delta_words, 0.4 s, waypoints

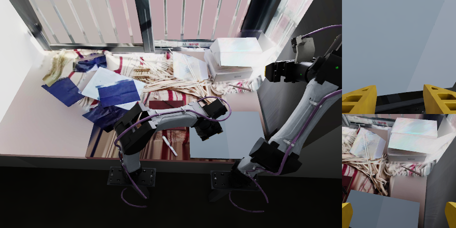R 377 485 470, -13 62 77, 99 1 17, 89. L 188 805 373, 42 90 6, 86 -42 28, 43. Camera 907, 0 86 51, 100 0 0

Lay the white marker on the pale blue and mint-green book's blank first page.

R right 0 open 1 L left 197 down 26 near 13 tipnear 7 ccw 15 tipleft 24 close 1
